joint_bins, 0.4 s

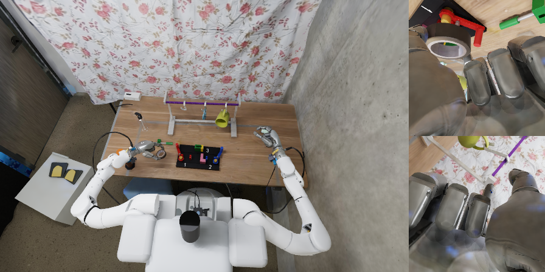R joints -116 -60 45 -126 50 -2 -1, 487 -316 348, 42 86 -29, -82 49 30, 29, tips -62 -142 236, -58 -179 236, -29 -143 139, -8 -144 135, 11 -149 126. L joints 89 71 -12 -97 1 -34 -14, 406 272 146, -11 -51 -85, 99 -13 -4, 57, tips -71 135 222, -72 208 223, -33 154 124, -12 156 120, 8 162 113. Camera -193 -43 1420, 51 2 -86, 5 -100 0

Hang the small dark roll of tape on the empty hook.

128 128 128 128 128 128 128 81 128 128 128 128 128 128 128 128 128 128 128 128 128 128 128 53 109 171 135 87 162 90 36 128 128 128 128 128 128 128 128 128 128 128 128 128 128 128
